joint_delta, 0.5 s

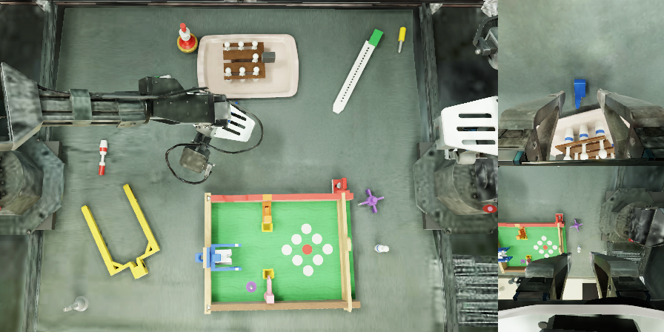R joints -2 -32 9 1 112 89, 0 -297 337, -1 1 -100, 1 -100 -1, 23. L joints 12 22 11 16 48 116, 144 33 30, 23 -10 -97, 40 92 0, 37. Camera -116 -4 858, 18 -2 -98, 0 -100 2

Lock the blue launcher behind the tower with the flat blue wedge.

R500500500500500500499 L503516503503480496500
